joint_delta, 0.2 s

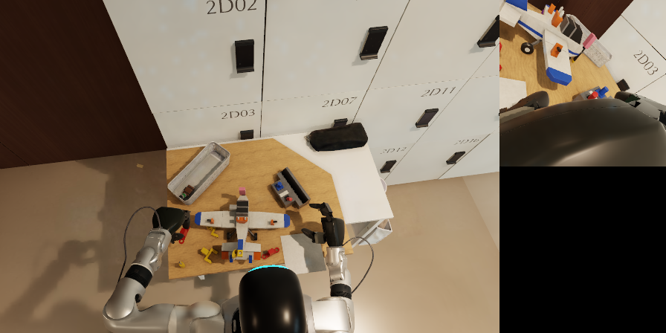R joints 7 -17 -8 12 -22 -29 -13, 301 -166 113, 52 82 -23, 72 -28 63, 73, tips -33 40 131, -34 123 127, -56 43 54. L joints -33 91 -55 -13 -5 6 1, 279 227 134, -7 -16 -99, 92 -39 0, 16, tips 6 72 129, 2 94 130, 43 42 58. Camera -32 39 1115, 47 -3 -88, -7 -100 0

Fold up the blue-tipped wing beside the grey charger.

R482524519568463430433506t500501500i500499500 L498499502504500497499484i500500500
